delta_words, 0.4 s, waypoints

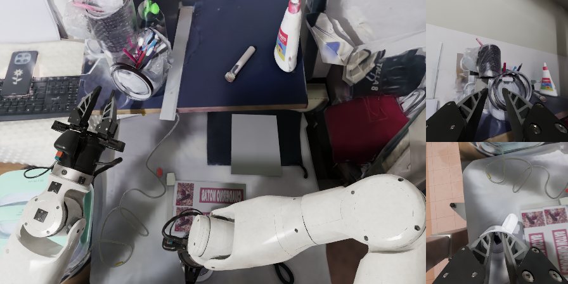R -64 957 172, -32 95 4, 15 1 99, 14. L -216 627 428, 33 -26 91, 94 0 -34, 27. Camera 1051, 0 89 46, 100 0 0

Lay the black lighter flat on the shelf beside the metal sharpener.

R right 3 up 131 tipaway 0 close 14 L right 0 tipaway 0 open 1
